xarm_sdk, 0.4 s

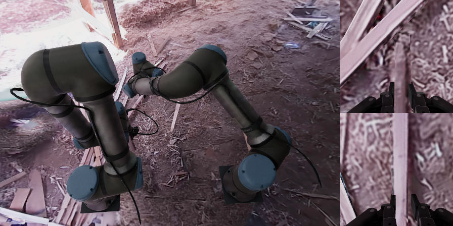R 611 153 40, -9 4 -99, -45 -89 0, 29. L 298 221 61, -3 -2 -100, 33 -94 0, 26. Camera -156 0 1114, 50 -1 -87, -6 -100 -2
right.set_servo_cartesian([610.8, 152.6, 39.6, 180.0, 5.8, -26.9])
right.set_gripper_position(277)
left.set_servo_cartesian([298.0, 221.3, 61.1, 179.8, 2.0, 19.3])
left.set_gripper_position(253)

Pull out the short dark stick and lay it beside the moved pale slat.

right.set_servo_cartesian([610.7, 152.3, 39.8, 180.0, 5.8, -26.9])
right.set_gripper_position(4)
left.set_servo_cartesian([296.1, 213.9, 66.1, 179.7, 2.0, 19.3])
left.set_gripper_position(2)
